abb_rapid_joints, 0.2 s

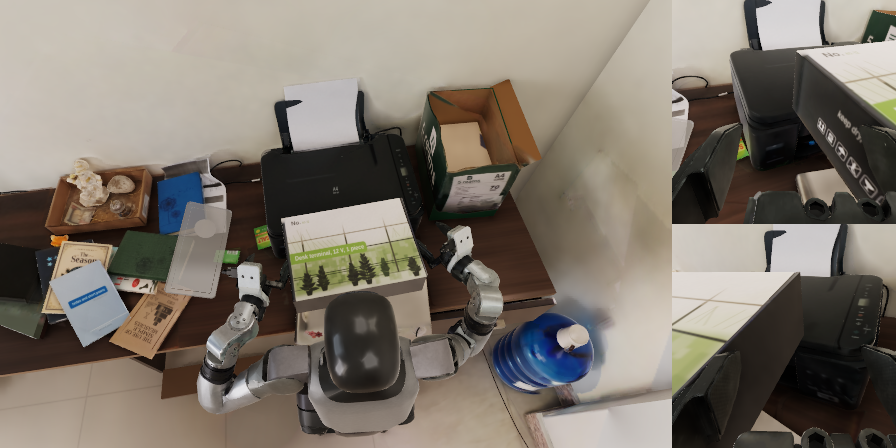R joints -27 -34 -47 -40 44 87 37, 299 -185 257, 83 53 -18, 52 -85 -11, 76. L joints 5 53 57 -54 -109 60 28, 245 188 254, 94 -26 -20, -26 -96 6, 77. Camera -155 43 1066, 52 -1 -86, -4 -100 -1
T_ROB_R: MoveAbsJ [-27.0,-34.2,-47.4,-39.8,44.3,87.2,36.9], vmax, fine, tool0;
T_ROB_R: g_MoveTo 76.3;
T_ROB_L: MoveAbsJ [5.4,53.0,57.0,-54.4,-109.2,59.7,28.1], vmax, fine, tool0;
T_ROB_L: g_MoveTo 77.2;

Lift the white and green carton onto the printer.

T_ROB_R: MoveAbsJ [-28.7,-33.2,-45.4,-40.0,47.1,86.5,39.9], vmax, fine, tool0;
T_ROB_R: g_MoveTo 81.4;
T_ROB_L: MoveAbsJ [2.1,53.1,55.6,-54.1,-110.4,59.3,22.9], vmax, fine, tool0;
T_ROB_L: g_MoveTo 81.4;
